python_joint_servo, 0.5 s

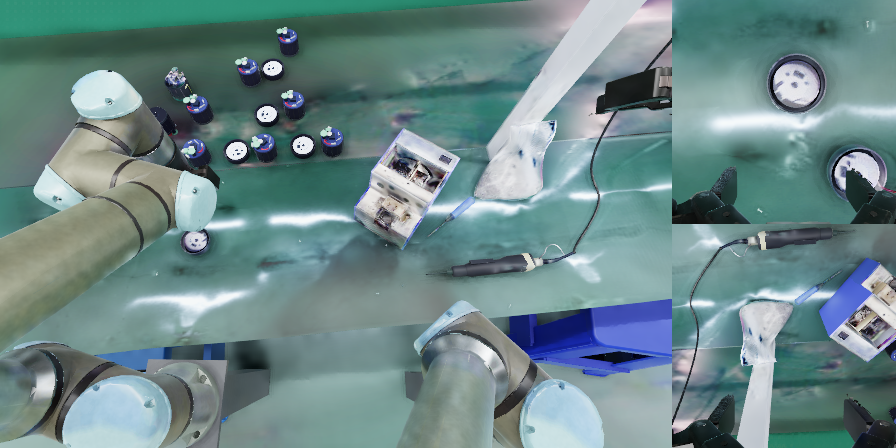R joints 45 -128 111 -95 -70 -41, 371 -360 428, 49 0 -87, -1 100 -1, 88. L joints 74 -91 131 -131 -91 -18, 417 321 84, 0 0 -100, -3 100 0, 87. Camera 82 -2 764, 37 1 -93, 1 -100 -1
right.servo_j([0.784, -2.235, 1.939, -1.666, -1.226, -0.723])
right.gripper.move(0.088)
left.servo_j([1.290, -1.582, 2.278, -2.278, -1.580, -0.307])
left.gripper.move(0.087)

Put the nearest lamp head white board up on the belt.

left.servo_j([1.230, -1.732, 2.515, -2.366, -1.578, -0.332])
left.gripper.move(0.088)
